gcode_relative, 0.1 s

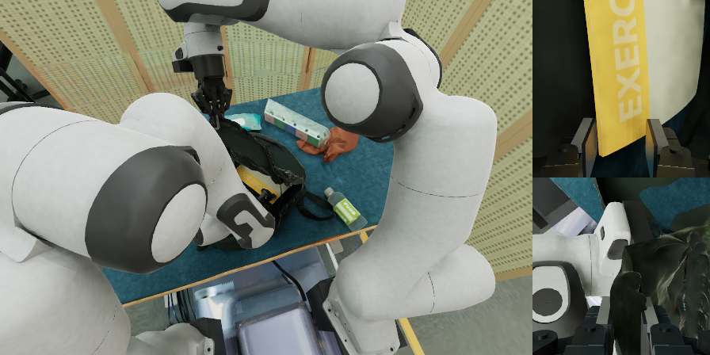R 484 8 322, -63 6 -77, 53 -70 -49, 13. L 354 -101 35, 38 -69 -62, 31 -54 78, 28. Camera 0 8 808, 50 -14 -86, -27 -96 0

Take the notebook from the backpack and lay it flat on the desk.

T1 G91 G1 X0.0 Y0.0 Z0.0 A0.1 B0.1 C0.0 S0.1
T2 G91 G1 X-0.2 Y-0.1 Z-0.3 A0.0 B0.0 C0.0 S0.0
